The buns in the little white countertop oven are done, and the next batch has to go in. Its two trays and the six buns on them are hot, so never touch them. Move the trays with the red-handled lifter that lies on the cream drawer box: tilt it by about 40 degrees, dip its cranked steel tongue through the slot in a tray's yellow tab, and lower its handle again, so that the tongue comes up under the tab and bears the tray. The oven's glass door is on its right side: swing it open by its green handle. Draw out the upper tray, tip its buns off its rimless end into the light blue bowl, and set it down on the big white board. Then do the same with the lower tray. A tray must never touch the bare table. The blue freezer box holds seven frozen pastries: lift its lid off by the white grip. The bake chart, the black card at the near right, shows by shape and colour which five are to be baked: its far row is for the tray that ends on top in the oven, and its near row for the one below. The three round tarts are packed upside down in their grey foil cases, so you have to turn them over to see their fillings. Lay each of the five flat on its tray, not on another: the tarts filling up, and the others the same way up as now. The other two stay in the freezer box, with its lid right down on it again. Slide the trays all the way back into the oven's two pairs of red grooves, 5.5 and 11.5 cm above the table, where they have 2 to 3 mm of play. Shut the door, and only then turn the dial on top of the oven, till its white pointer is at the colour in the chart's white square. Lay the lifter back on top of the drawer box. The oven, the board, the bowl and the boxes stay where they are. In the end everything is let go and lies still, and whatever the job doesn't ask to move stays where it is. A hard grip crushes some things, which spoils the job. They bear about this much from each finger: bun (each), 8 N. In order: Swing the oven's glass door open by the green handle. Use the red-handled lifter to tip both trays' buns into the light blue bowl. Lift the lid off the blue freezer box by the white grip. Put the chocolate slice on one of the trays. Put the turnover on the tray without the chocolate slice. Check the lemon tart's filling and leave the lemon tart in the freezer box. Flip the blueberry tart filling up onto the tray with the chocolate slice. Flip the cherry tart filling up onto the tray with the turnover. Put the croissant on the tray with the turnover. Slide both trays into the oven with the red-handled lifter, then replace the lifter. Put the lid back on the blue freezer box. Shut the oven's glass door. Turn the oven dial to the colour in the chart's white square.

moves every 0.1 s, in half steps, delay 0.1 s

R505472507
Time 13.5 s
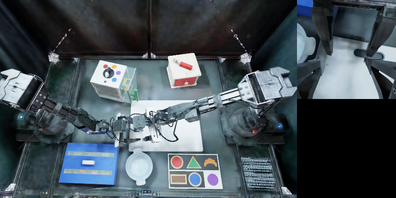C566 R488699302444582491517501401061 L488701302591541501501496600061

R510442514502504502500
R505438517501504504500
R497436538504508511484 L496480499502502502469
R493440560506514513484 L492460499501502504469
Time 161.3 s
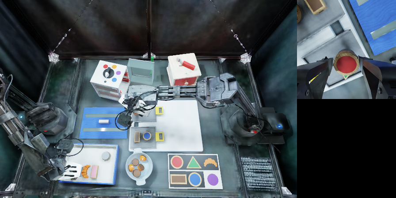C566 R482703328500600501587501451037 L415700256500600500400500504037

L502498498
hold
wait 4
R500516492 L515518517504500503500
R497530483498498500490 L530536534507502505500
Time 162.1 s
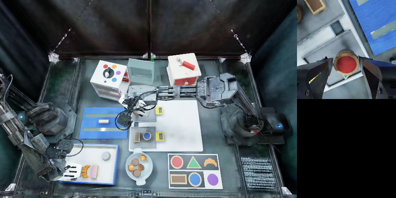C566 R482704328499600501587501451037 L415700256500600500400500505037

R499532484 L533538539507500503500
R501544486 L528540536506498503500
R504556491 L521542528
R507550503 L512544523
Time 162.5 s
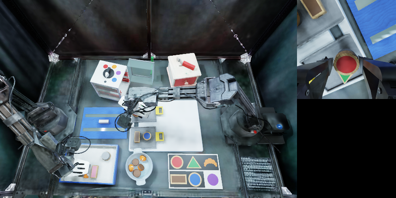C566 R481706326497600500588503452037 L421705260499600502400499505037

R510538512 L503548519
R508530510499502494514 L497544514
R507526507501502494513 L494544513
R507526503499500494509 L497522504500500500500
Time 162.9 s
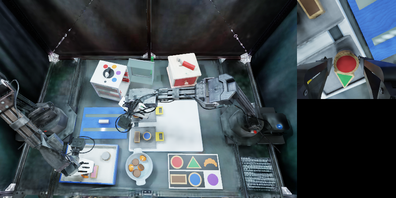C566 R481708327498600500588502452048 L422712261499600502400499505037

R507526505 L503500493496500497500
R505494505501502496500 L501496496
R507464507 L500496498
R503460507
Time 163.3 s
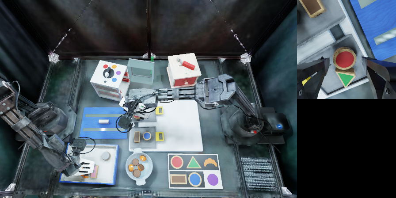C566 R483708327501600500588500452049 L423712260500600501400500505037

R496442524503508505500
R491426539506514509500
R491418549508518512500
R493422558510522512500 L500500500500500500478
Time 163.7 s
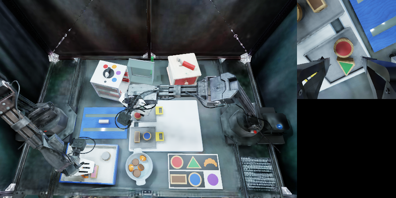C566 R483699331499600503585502447049 L423712260500600500400500505037

R496426562512524512500 L498502502500500500478
R496426564514526515500 L498500502500500500488
R499426569514526515500 L498500500500500500491
R503426570513526517500 L497502504502500500491
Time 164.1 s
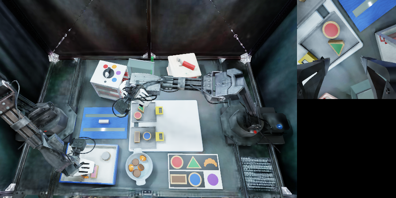C566 R483688341494599510576511436049 L423711260500600500400500505025

R506430568514526515500 L498502502502500500491
R506430566513526517500
R510430567514528515500
R508432565513526517500
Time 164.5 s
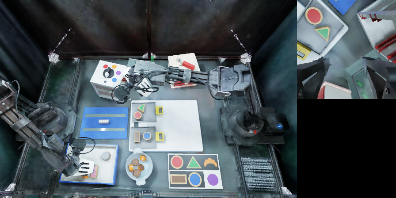C566 R485678352490598518564520426049 L423711260500600500400500505025

R514434566514526515500 L500488502
R516430568515528517500 L500472502
R515436562513526517500 L502464500
R521428571515530519500 L505442495
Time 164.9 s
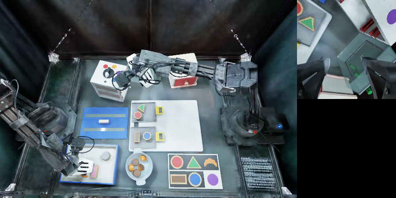C566 R488669362487595527550530419049 L422709261499600502400499505025

R526422580516534521500 L505426493
R530420581518534522500 L505442493
R531426575518532522500 L505468495
R525438562515526517500 L506486491
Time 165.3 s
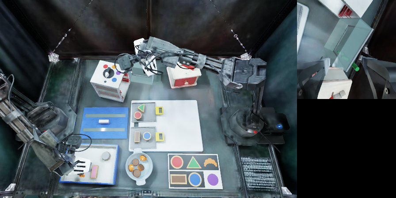C566 R493658375483591538530542414049 L422700261499600502400499505025

R528446558513524517500 L505492493
R531448561515526517500 L508492491
R532448557513526517500 L506494491
R536454558514526515500 L505494495
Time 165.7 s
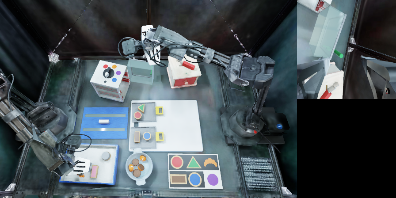C566 R498649384481586547513550414049 L422700260500600501400500505025

R538454558515526515500
R536458556514524515500
R539458554513524517500
R544456557515526517500
